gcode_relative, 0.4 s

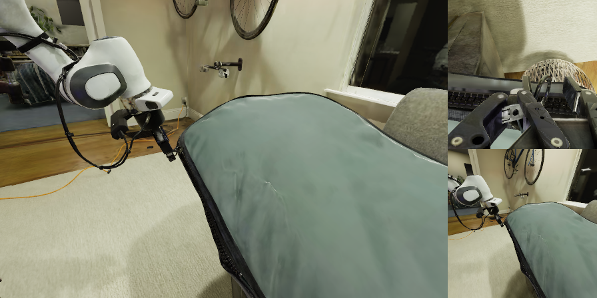R 616 239 255, 32 -11 -94, 31 95 0, 40. Camera 317 -315 595, 62 64 -46, 73 -68 4

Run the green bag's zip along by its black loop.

G91 G1 X-12.5 Y4.2 Z18.7 A0.0 B0.0 C0.0 S87.6
